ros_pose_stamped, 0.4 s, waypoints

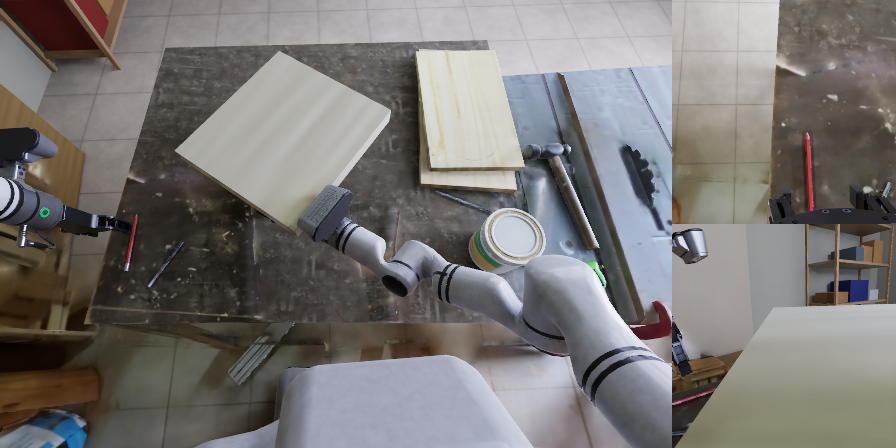R 446 184 73, 56 79 -23, 82 -58 0, 50. L 358 476 78, 18 0 -98, 5 -100 1, 62. Camera 123 39 677, 38 0 -92, 0 -100 0
right_pose: {position: {x: 0.4457, y: 0.1841, z: 0.0734}, orientation: {x: -0.696, y: -0.359, z: -0.552, w: 0.286}}
right_gripper: {position: 0.0498}
left_pose: {position: {x: 0.3579, y: 0.4761, z: 0.0784}, orientation: {x: 0.996, y: 0.028, z: 0.088, w: 0.005}}
left_gripper: {position: 0.0615}

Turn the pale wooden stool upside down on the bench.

right_pose: {position: {x: 0.4455, y: 0.1842, z: 0.0734}, orientation: {x: -0.696, y: -0.359, z: -0.551, w: 0.287}}
right_gripper: {position: 0.0000}
left_pose: {position: {x: 0.3579, y: 0.4762, z: 0.0784}, orientation: {x: 0.996, y: 0.028, z: 0.088, w: 0.005}}
left_gripper: {position: 0.0618}
